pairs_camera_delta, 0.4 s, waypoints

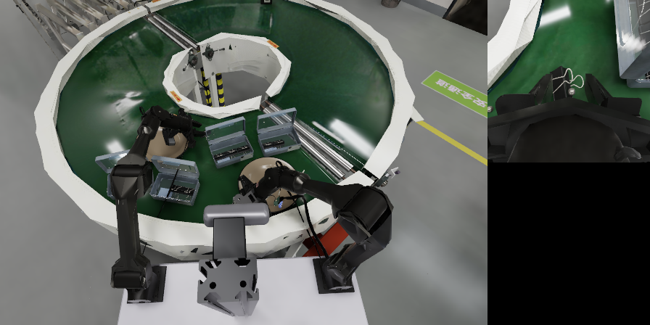R 2 149 891, -42 48 77, 55 81 -20, 38. L -178 -137 1060, 57 11 81, 39 84 -38, 38. Camera 877, -2 -54 -84

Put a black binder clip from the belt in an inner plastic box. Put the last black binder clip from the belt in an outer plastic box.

R: position x=-4 y=+3 z=+9 rotation rx=-0.4 ry=+0.4 rz=-0.9 grip=+1 | L: position x=+8 y=+2 z=+18 rotation rx=+0.1 ry=-0.1 rz=+0.8 grip=+1
